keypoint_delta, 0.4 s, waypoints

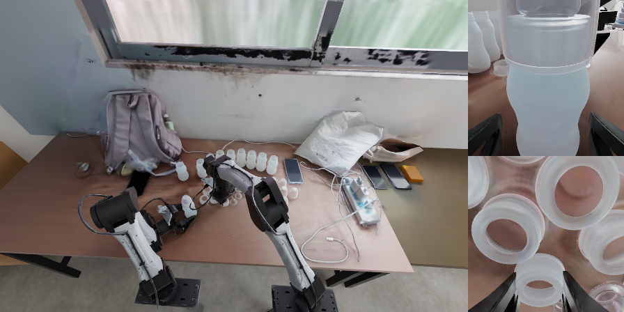R -48 781 442, 2 100 -2, 62 1 79, 38. L -201 764 380, 75 11 65, 66 -1 -75, 73. Camera 799, 0 74 68, 100 0 0

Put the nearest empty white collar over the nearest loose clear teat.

R503445500496499511495499499 L480488466489506528465503516
